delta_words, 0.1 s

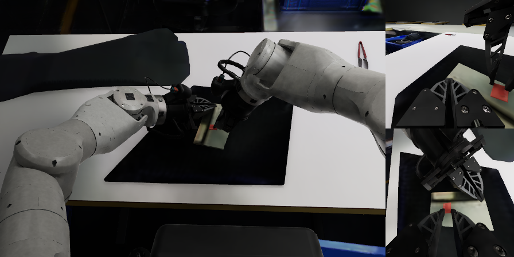R 11 824 495, -49 87 -1, 30 17 94, 16. L -9 853 572, 83 47 31, 35 1 -94, 0. Camera 868, -6 86 51, 100 7 0

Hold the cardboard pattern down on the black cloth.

R right 12 up 5 away 1 tipaway 1 tipleft 1 close 16 L down 4 near 3 tipnear 1
